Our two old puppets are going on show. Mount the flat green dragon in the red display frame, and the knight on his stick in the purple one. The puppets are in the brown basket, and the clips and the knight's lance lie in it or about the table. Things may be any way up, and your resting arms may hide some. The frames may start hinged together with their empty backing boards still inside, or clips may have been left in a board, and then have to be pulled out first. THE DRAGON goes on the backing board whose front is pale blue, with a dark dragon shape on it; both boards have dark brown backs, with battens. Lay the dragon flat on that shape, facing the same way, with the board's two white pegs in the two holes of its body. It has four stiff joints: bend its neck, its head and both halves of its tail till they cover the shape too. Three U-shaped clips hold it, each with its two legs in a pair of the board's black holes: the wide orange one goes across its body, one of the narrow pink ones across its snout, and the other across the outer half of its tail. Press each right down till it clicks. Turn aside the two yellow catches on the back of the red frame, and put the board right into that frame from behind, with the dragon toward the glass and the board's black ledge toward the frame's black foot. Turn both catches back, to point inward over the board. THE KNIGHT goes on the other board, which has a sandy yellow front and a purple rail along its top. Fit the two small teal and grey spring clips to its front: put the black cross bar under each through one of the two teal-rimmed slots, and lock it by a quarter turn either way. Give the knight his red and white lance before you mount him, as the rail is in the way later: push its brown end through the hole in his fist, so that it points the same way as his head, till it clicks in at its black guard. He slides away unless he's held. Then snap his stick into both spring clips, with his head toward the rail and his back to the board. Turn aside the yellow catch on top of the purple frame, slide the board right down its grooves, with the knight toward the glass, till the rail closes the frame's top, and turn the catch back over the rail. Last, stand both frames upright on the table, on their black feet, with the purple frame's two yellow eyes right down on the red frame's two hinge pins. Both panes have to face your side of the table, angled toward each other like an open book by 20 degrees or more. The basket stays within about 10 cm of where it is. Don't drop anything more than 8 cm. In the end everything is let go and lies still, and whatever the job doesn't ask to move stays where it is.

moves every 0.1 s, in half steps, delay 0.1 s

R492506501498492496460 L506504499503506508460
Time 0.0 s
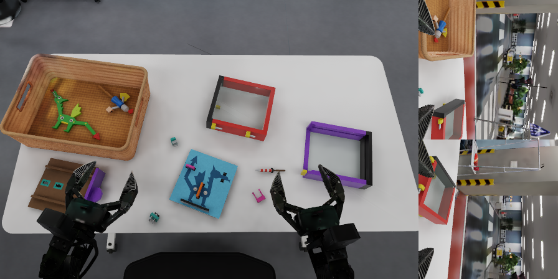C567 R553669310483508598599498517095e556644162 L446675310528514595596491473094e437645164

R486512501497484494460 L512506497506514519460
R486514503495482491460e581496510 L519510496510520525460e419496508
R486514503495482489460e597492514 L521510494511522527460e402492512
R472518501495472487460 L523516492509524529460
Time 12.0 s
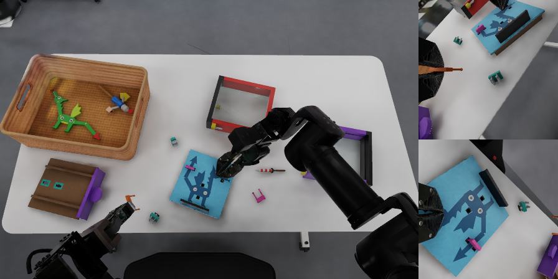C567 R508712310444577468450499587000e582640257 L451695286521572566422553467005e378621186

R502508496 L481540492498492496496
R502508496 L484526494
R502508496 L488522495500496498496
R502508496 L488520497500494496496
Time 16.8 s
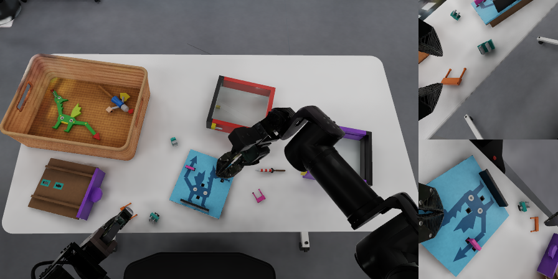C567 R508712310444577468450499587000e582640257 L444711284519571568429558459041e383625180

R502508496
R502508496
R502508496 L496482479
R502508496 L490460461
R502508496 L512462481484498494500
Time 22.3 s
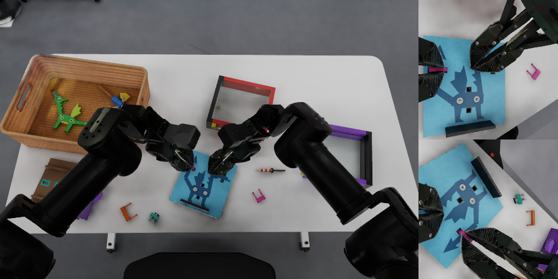C567 R502712312444576468450499587000e577640259 L489711315544588484466500406005e415648252

R502508500
R504508498
R504508498
R504508498
R504508498
R504508498
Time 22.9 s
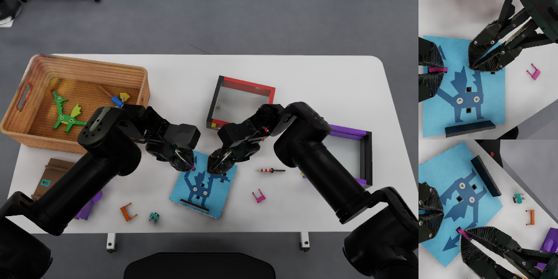C567 R502712312444576468450499587000e576640260 L489711315544588484466500406005e414647253

R504508498
R504508498
R504508498
R504508498
R504508498
R504508498
R504508498
R504508498 L500494500
R504508498 L500490500
R504508498 L500486500
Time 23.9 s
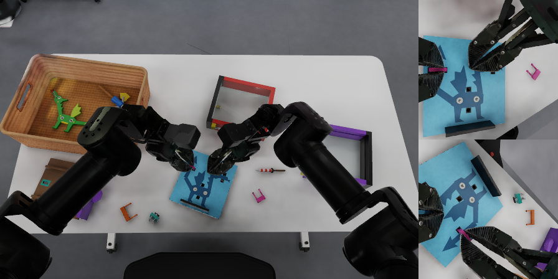C567 R502712312444576468450499587000e576640260 L489710315544588484466500406005e414647253

R504508498 L500484502
R504508498 L500482500
R504508498 L500482500
R504508498 L500488500e491490509
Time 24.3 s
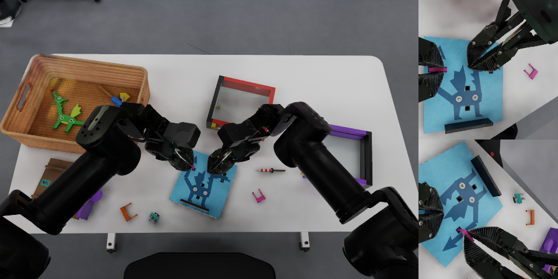C567 R502712312444576468450499587000e576640260 L489708315544588484466500406005e414646253

R504508498 L500494502e493492507
R504508498
R504508498
R504508498
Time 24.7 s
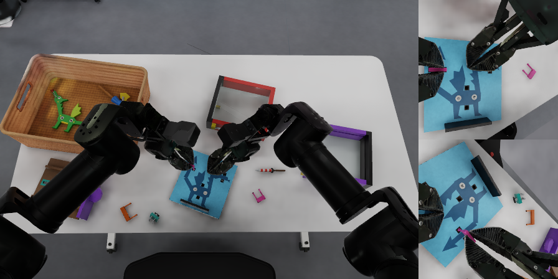C567 R502712312444576468450499587000e577640260 L489707315544588484466500406005e412645254

R504508498
R504508498
R504508498
R504508498
R504508498
R504508498
R504508498
R504508498
R504478500 L492484495502504496496
R504450500 L485468492507510495496
R524438496502498502500 L471478489511516491496
R545442492 L467494485513520489496
R549460493 L467504485511514491496
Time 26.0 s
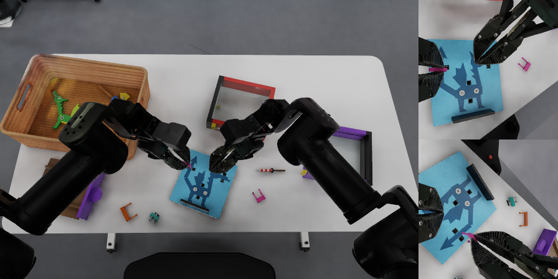C567 R505705311444577468450499586000e581639258 L486702314547587485457508410005e407644252

R549466491 L475502487509512491496
R558468486 L475500485509514491496
R572468487 L469502487511514491496
R547476493 L479504492507510495496
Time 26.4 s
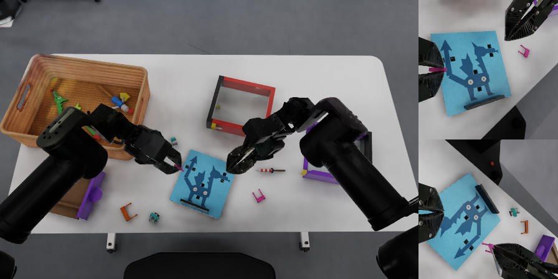C567 R516699309444577468450500587000e591636254 L480702311552585487449518416005e401643248

R545474492e541472490 L479504490507510495496
R554470485e548466485 L477502488509514491496
R573468491 L467504489509514491496
R545474494 L479504492507508495496
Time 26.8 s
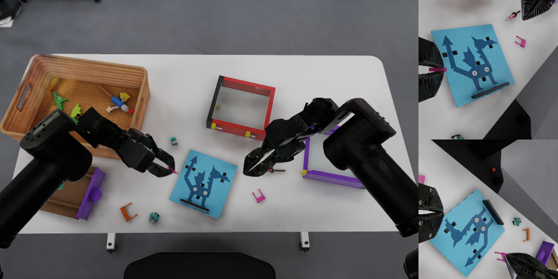C567 R527694306444576468450500587000e599632250 L476702309555582487442527423005e396641245

R545474492 L479504492507508495496
R554470485 L475502487509514491496
R570468487 L467504489511514491496
R545476492e531468487 L479504492507508495496
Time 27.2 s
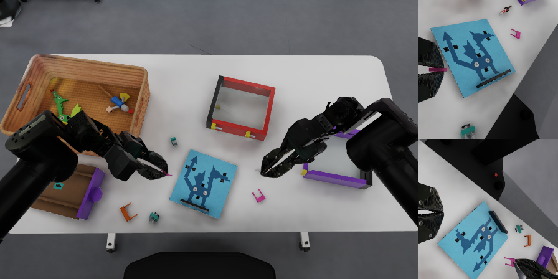C567 R538689304444576468450499587000e606627247 L471702307559580487437535431005e393639243

R547476491e531464489 L479504490507510495496
R555472490 L475502487509514491496
R561470492 L467504489509514491496
R537478496 L479502494507508495496
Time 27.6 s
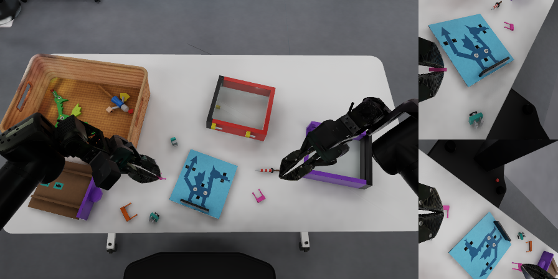C567 R548685302444576468450499586000e612621243 L467703305562578486433543439005e391638243

R531484495 L478510496509510495496
R529482493 L477516490511514491496
R533482495e517472494 L473520491509512493496
R522486496e514474497 L482514494505508494496
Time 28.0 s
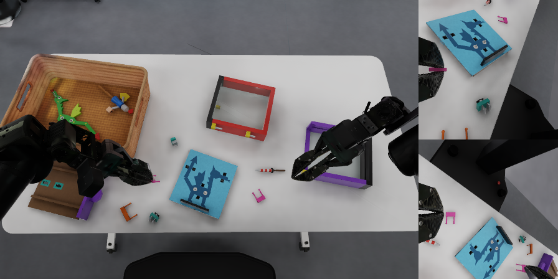C567 R554682300444576468450499587000e615618241 L462705303564575486430550449005e391637243

R512492501 L488510497505506494496
R502494502 L490512495504506496496
R500494502 L488512495502504496496
R500494502 L490508499502504496496
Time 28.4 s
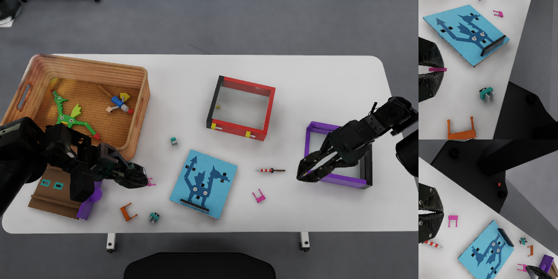C567 R557681300444577468450500587000e616616241 L459707302566574485429554454005e392637245

R500494502 L490510499504504496496
R500494502 L492508499504504496496
R500494502e504486504 L494504497
R500496502e504486504
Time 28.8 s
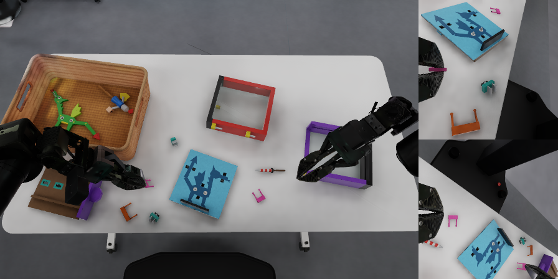C567 R556681300444576468450499587000e616616241 L457709301567573485429556458005e393637246

hold
hold
hold
hold
L502506500
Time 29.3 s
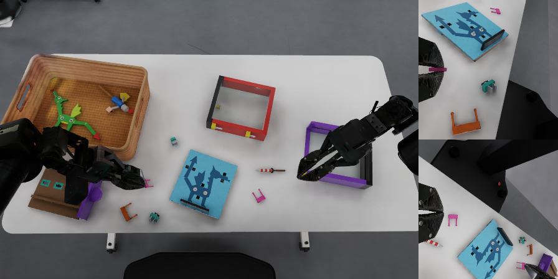C567 R556681300444577468450499586000e616614241 L457709301567573485429557458005e394637246

L500512500
L500510500
L500508502
L500512502500502500496
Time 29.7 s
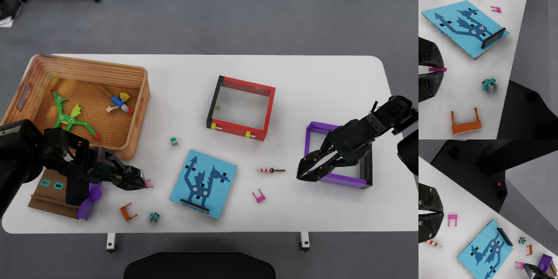C567 R556681300444576468450499586000e616614241 L457711301567573485429557458005e394638247

L500510500
hold
hold
hold
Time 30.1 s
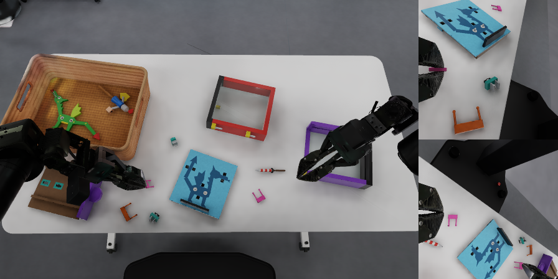C567 R556681300444576468450499587000e617614241 L457712301567572484429557458005e396638248

hold
L502502498500500500538
L500502498500500500538
L500500500500500500532
L500500500500500500515
hold
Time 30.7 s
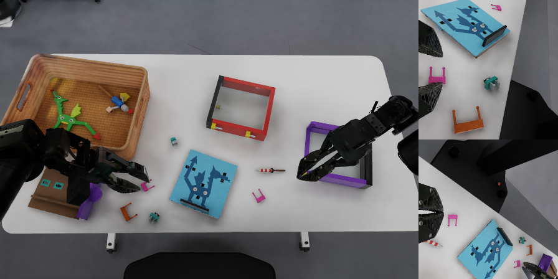C567 R556681300444576468450499587000e617614241 L457712301567573484429557458040e396638248

hold
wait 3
L483480504
L465460511
L454442517502498504500
